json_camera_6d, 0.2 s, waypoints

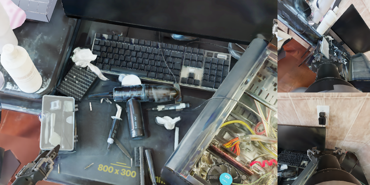R 375 -172 825, 4 -47 88, 100 4 -3, 102. L -231 152 924, 31 -52 80, 77 -35 -53, 38. Camera 975, 0 -40 -91
{"right": {"position": [0.375, -0.172, 0.825], "rotation": [0.026, -0.880, -0.474, 0.999, 0.043, -0.026], "gripper": 0.102}, "left": {"position": [-0.231, 0.152, 0.924], "rotation": [-0.555, -0.779, -0.291, 0.773, -0.354, -0.527], "gripper": 0.038}}

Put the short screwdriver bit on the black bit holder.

{"right": {"position": [0.375, -0.172, 0.825], "rotation": [0.026, -0.880, -0.474, 0.999, 0.043, -0.026], "gripper": 0.102}, "left": {"position": [-0.243, 0.173, 0.916], "rotation": [-0.551, -0.783, -0.288, 0.777, -0.355, -0.521], "gripper": 0.038}}
